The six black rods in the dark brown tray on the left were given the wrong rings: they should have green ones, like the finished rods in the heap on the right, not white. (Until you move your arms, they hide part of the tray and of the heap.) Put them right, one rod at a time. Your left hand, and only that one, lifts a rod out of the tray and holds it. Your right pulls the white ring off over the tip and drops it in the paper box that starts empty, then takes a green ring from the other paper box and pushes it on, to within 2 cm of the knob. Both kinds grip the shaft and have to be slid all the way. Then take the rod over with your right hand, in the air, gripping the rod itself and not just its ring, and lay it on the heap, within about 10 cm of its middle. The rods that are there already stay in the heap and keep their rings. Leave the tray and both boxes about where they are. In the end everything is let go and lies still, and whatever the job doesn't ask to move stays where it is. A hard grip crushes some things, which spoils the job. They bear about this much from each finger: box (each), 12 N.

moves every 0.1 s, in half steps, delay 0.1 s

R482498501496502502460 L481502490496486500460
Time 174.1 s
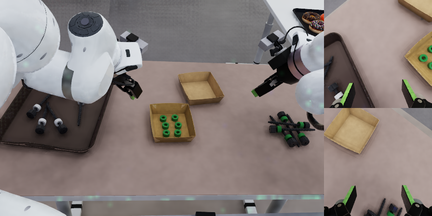C542 R588649443477584549575483564088e646544321 L481653434515587547586512450088e442541309

R466498499494506504460 L463502479492470497460
R452496500492508503460 L452500474492466499460
R458498501494508502460 L456500473492466499461
R462496503494506502467 L456504475490466497471
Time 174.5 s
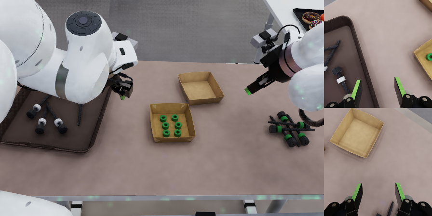C542 R581648443477586546578487562062e644544323 L473654430508589544594508468059e444541303

R460496503492506503476 L456502477492466497481
R458498503492506503485 L456500475492466497491
R456496501492508503494 L458502475492466497500
R458498501494508504500 L458502475492466495500
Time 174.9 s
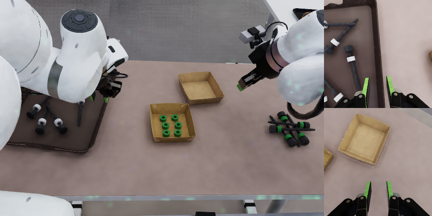C542 R572648443477588542581492559033e641544326 L464655425499592539600504493035e446542298

R460496503494506502500 L458502477494468496500
R460498503492506503500 L456502475494468496500
R458496503492508503500 L458500475496466498500
R458496503492508503500 L458500475498464498500
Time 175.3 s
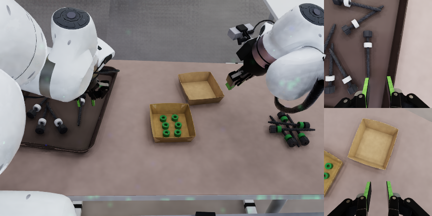C542 R565648443477589539583497555034e639544329 L456655420494594535599501515035e448543294

R458496501494506502500 L458502475500464500500
R464496501494506502500 L460504477500468502500
R470496502494506502500 L465502481500474502500
R476498502496504502500 L473500486500480502500
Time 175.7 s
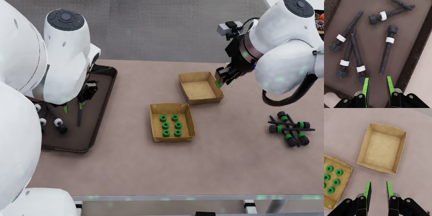C542 R556647443477591535586502551034e636545333 L446656415486594531591500542035e452544289

R486500503 L485498491500488502500
R488500501498502500500 L488500493500490502500
R486498501 L486500493500488500500
R484498501498502502500 L483500493500488500500
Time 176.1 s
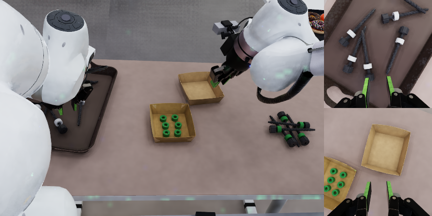C542 R552647443477591534587504549034e635545335 L443656413483594529586500551035e454545287

R488500501 L487498491500490500500
R488500501498502502500 L489500491500490502500
R484498501498502502500 L485500491502490502500
R488498501 L488500495502492502500
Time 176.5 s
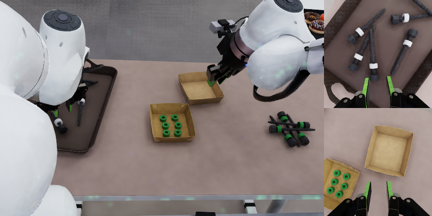C542 R550646443476591533588505548034e635546337 L440656411481594528582500557035e455546286

R496498500 L494498498
hold
hold
hold
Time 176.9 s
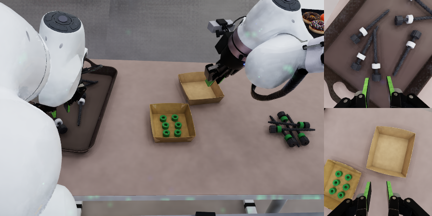C542 R549646443476591533588506548034e634546338 L439656411480594528580500559035e456546287

hold
R490498499494506502500 L498528496500502500500
R480498500490510503500 L499558492
R472496502488510505500 L499574492500504500500
R474500502487510507500 L498564496
R476498500487510507500 L498542502
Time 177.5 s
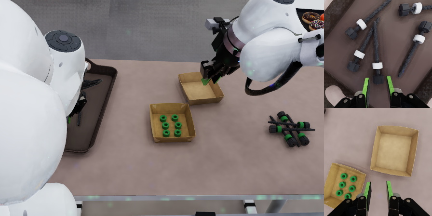C542 R545646443476593528591511541034e633546340 L439667409480594528582500558035e456544293

R474496498488510505500 L500532504
R472498500488510505500 L500518504
R474498500488510505500 L500510502
R474498502488510505500 L500504502500500500465
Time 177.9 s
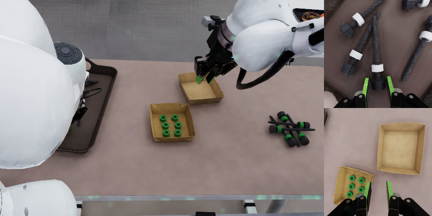C542 R541645442474594523593517533034e632547343 L439673409480594528582501558035e456543299

R474496500488510505500 L500504502500500498465
R472498500487510507500 L500498502500500498468
R474500500487510507500 L500492500500500500475
R476498500488510505500 L504464500500502498475
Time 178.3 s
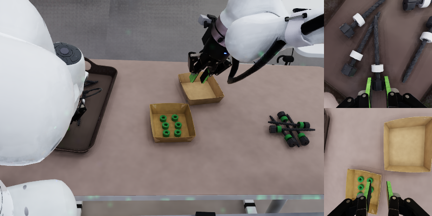C542 R535645442472595516594525523034e630549347 L438673410480594528582500558025e456543299

R474496500488510505500 L506438500500502498475
R482498501492506503500 L504452498
R484500501494506504500 L516462503494510494490
R480498500490510505500 L527462514493518485490
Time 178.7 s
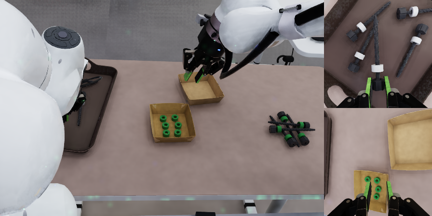C542 R532645442470595511595529515034e628550350 L439663410481594528583500556025e455545290

R472496500488510505500 L540450523492524477490
R474496502488510505500 L544460521492530477490
R474498500488510505500 L548478524492532475490
R474498498487510507500 L548484528494532475490
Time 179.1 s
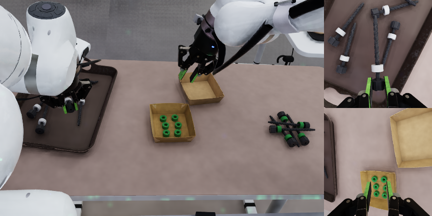C542 R527644442467594505594533504034e627552353 L447655414499597525591491540025e447544290

R474496500487510507500 L548488528494534475490
R474498502490510505500 L548490528496534478490
R474496500488510505500 L548496528498534478490
R472498500488510505500 L548500528500534478490
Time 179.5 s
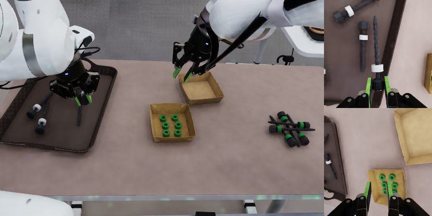C542 R523643442464593501593536495034e625553356 L455653419517596520596479520025e441542296

R476498502487510507500 L546504528500534478490
R474498502489510507500 L546504530502532480490
R474496500488510505500 L550506530506532480490
R474496500488510505500 L548510530508534481490
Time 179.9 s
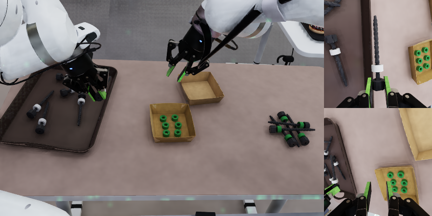C542 R517643442459591495590539483034e624556360 L467653425537592513593464492025e438541309

R474496502488510505500 L546510528510534479490
R474498500487512507500 L546508532512532479490
R474496498487510507500 L548506530513530481490
R474496500489510507500 L546504530515530481490
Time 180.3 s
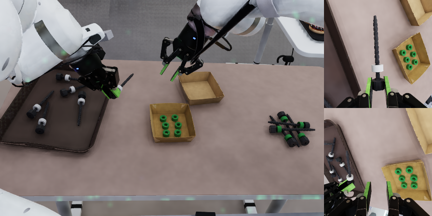C542 R512642442455589490587541472034e622558363 L476655431552585509582454467025e440542319

R474498502488510505500 L546500532517530481490
R472498502488510505500 L544500531519528481490
R474496502488510505500 L546498530519526481490
R478496500490510505500 L542498527519524483490
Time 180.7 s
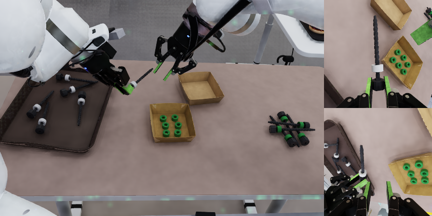C542 R508642442452587487583541463034e620560365 L485655436562578507568450447025e442543327

R484498499494506504500 L525500520513516489490
R486498501496504504500 L521500516511512491490
R486498503494506504500 L521498514513512491490
R486498503494506504500 L521498516511510491490
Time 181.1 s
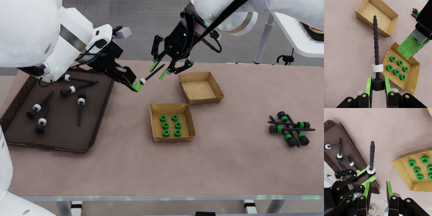C542 R504641441448584485580541456034e619561367 L492654440571571506554452431025e445545334

R490500501 L517500511508508495490
R490498499498502502500 L513500509506508494490
R494498500 L508500507504504496490
R490500501496504504500 L502502504
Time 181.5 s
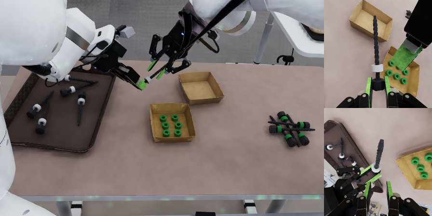C542 R503641441447583484578541453034e619562368 L495654442574568505548454426025e446546336

R486500503494506506500
R482500503492506505500
R488498501494504504500
R494498502
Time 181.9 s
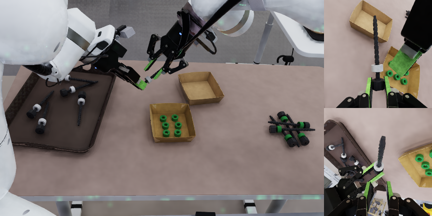C542 R500641441444581482575540448034e618563369 L495654442574567505548454425025e446546337

hold
hold
hold
R497524516498504504500
R498548530497508508500
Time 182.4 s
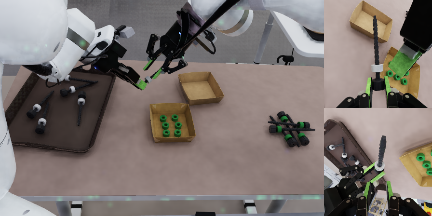C542 R500641442444581482575540447034e618564370 L495654442574567506548454425025e446546337

R495558534497506508500
R494546524497504508500
R493518514
R495510510
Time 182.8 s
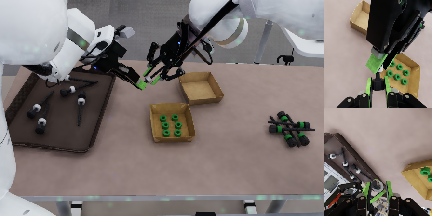C542 R499651447439577482571542443034e617568374 L495654442574567506548454425025e446546337

R498504504502500500467
R498502502502500500467
R502502502502500498469
R504500504500500500478
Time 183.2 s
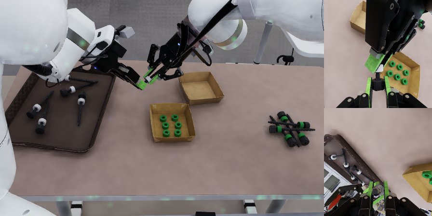C542 R499652448439577482570543443022e617569375 L495654442574567506548454425025e446546337

R519492517500500500479
R534484531500500500479
R549478544
R551478544
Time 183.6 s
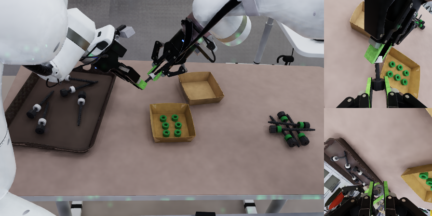C542 R503650452439577482570543443021e619569376 L495654442574567506548454425025e446546337

R551478544
R549478542
R549478542
R549480542
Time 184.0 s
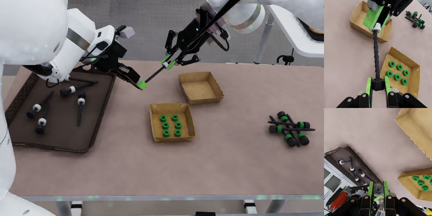C542 R513645461439577482570543443021e622569378 L495654442574567506548454425025e446546337

R549488538502500498490
R550498534502500496490
R548520524506500494490
R549532518509498493490
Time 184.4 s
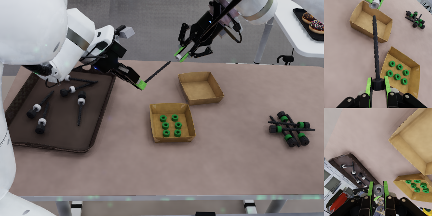C542 R524644469440578484571542443021e625569379 L495654442574567506548454425025e446546337

R551542512509500491490
R551540512509500489490
R553540512509500491490
R553542512509500491490
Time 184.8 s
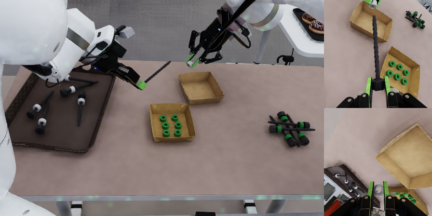C542 R533651472445582487573541446021e627568378 L495654442574567506548454425025e446546337

R549544512509500491490
R537538509509500491490
R524528504506500494490
R520524504506500496490
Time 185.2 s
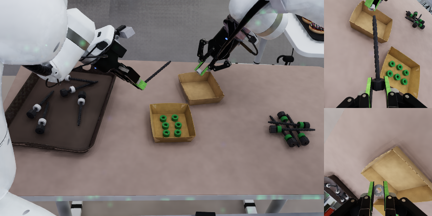C542 R543660474450586492576539448021e628567378 L495654442574567506548454425025e446546337

R516524503504500496490
R514522503504500496490
R510518503
R508514505504500496490
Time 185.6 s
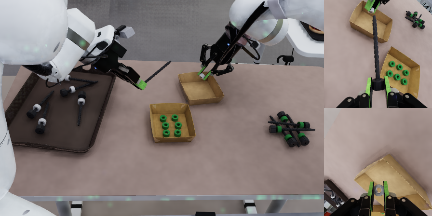C542 R546665474452588494577539449021e629567378 L495654442574567506548454425025e446546337

R508514505
R506510502
R506512502502500498514
R506512504504500498507
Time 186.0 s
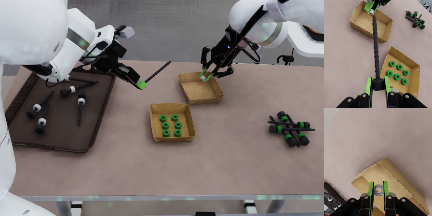C542 R548667475453588495577538450021e628567378 L495654442574567506548454425025e446546337

R506512502502500498507
R504508502
R502502502
hold
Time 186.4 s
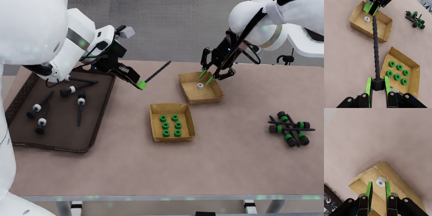C542 R548669475454589496578538450028e628567378 L495654442574567506548454425025e446546337

hold
hold
R493484483509500489500
R484466467518500479500
R474460448524502476500
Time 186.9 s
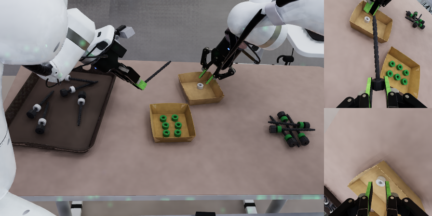C542 R549668475456590497579537451028e628566377 L495654442574567506548454425025e446546337

R480472444522502478500
R488496451520502477500
R482498450520500477500
R476498444522500478500
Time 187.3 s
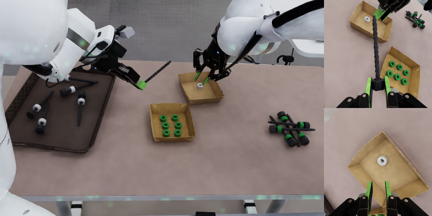C542 R542662463474596513585529457028e624558364 L495654442574567506548454425025e446546337

R480500442522502478500
R480502442522502478500
R478502444522500478500
R478500444522500478500
